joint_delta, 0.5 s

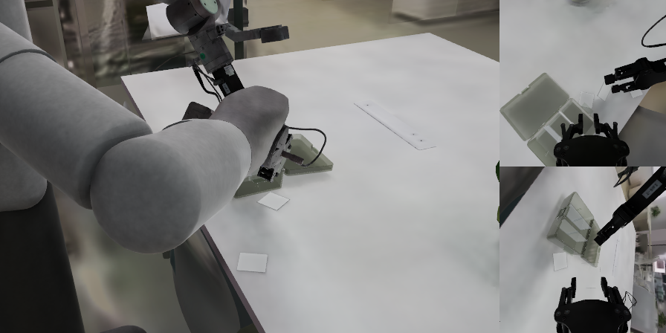R joints 64 56 -92 -105 -4 3 16, 460 -72 128, 48 66 -58, 57 27 77, 48. L joints -101 39 119 -101 -114 30 11, 455 28 140, 31 -49 -82, -71 -69 15, 20. Camera 82 -830 613, 34 79 -51, 92 -39 0

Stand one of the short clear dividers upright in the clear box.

R472503483491390507388499 L471434514675700551118501
